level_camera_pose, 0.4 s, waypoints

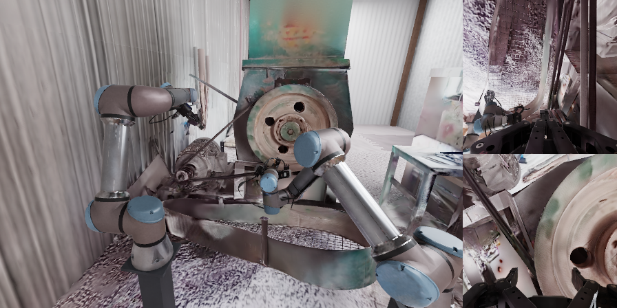R 246 504 1195, 26 16 95, 41 -91 4, 87. L -179 293 1324, 67 74 -7, 18 -7 98, 0. Camera 1160, 0 33 94, 100 0 0
R562626549526516595541409504087 L455573581567574493518493598000

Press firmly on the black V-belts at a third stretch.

R563624541525519595541409507087
